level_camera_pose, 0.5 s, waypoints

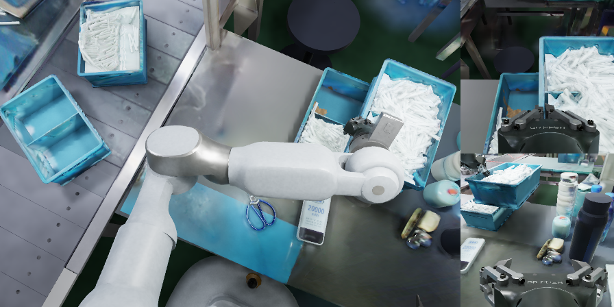R 469 816 -114, 12 55 83, 99 2 -15, 102. L 331 792 306, 29 72 63, 91 1 -42, 4. Camera 990, 0 97 26, 100 0 0
R617704221512555583599502485102 L583698327529572563591501458004

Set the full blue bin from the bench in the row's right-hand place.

L600711320529571564591500458000
